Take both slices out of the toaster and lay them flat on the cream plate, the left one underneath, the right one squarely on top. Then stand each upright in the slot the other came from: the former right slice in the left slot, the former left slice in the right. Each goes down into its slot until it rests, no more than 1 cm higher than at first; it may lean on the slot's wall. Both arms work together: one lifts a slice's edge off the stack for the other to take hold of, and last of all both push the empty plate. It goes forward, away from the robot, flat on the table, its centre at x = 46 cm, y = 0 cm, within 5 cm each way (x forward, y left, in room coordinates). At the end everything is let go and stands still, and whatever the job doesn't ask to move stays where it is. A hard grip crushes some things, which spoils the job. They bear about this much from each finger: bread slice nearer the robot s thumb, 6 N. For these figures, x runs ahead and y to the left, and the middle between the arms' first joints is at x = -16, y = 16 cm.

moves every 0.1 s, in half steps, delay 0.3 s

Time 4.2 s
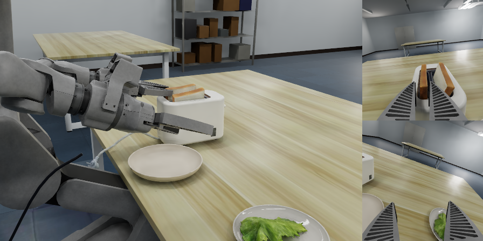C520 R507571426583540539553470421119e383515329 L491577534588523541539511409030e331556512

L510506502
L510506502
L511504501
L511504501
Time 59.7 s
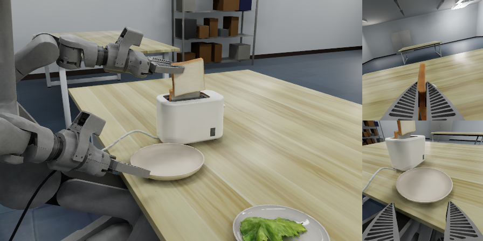C520 R466609456553553566577501436119e382524333 L502558524589521539535522409015e347564480

L497550501507500503500e481496522
L498542499505500503500
L500526500
L500522500
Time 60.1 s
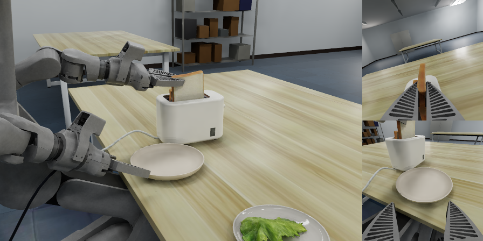C520 R466609456553553566577501436119e382524333 L501567525589522541534527410015e344563482

L499520502502502501500
L497522501
L500518500502500501500
L500516500
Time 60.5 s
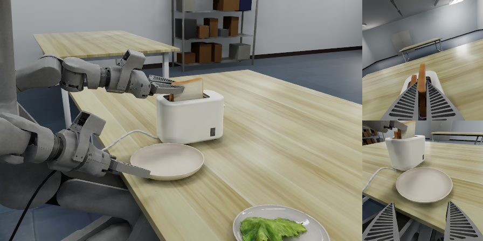C520 R466609456553553566577501436119e382524333 L501572526589522541534529411015e342563484

L500512500502500501500
L500512500
L500514500
L500514500502502501500
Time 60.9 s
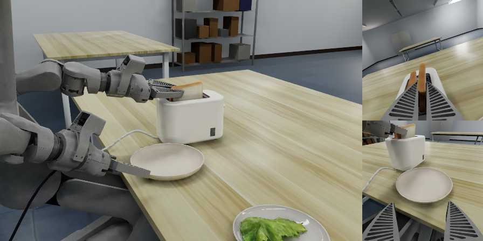C520 R466609456553553566577501436119e382524333 L501576526589521541534530411015e341563485

L499510502
L498506499
L499504497
hold
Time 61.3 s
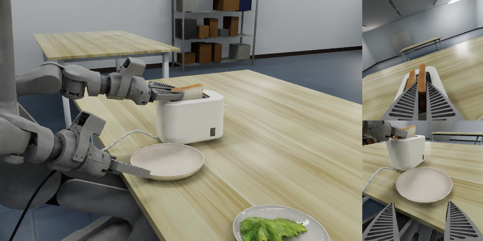C520 R466609456553553566577501436119e382524333 L501577526589521541534532411015e341563485

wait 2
R500500500500498500460 L501502498499500502516
R500500500500498500460 L500502500499500502516
R495500502500500500460 L501500498500500500510
R495500502502500501460
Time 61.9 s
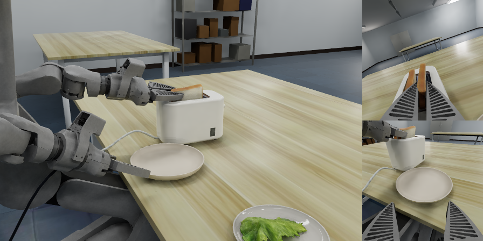C520 R467608456554553565577501436109e382524333 L501578526589521541533532411018e341562486

R496500503502500501467
R497500501500500500491
hold
hold
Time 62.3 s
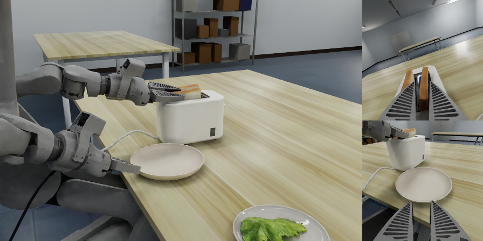C520 R466609456553553566577501437030e382524333 L501578526589522541533532411029e341563486

hold
L479492492495508496500
L457484484491518491500
L449478476491524491500
L450480470490524493500
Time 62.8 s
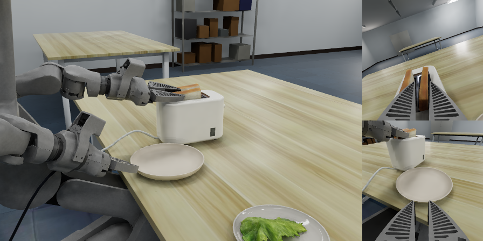C520 R466609456553553566577501437030e382524333 L500577526589521540533531411029e339562486

L467486467493528501500
L483492465496532509500
L496492467497534512500
L500490467498534513500
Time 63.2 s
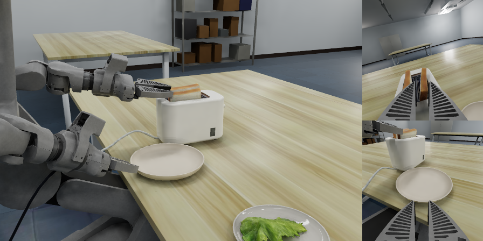C520 R466609456553553566577501437030e382524333 L491574520596520521517522404029e326555492

L502488468498534513500
L501486470498534513500
L498492471498530513500
L494500471497528512500
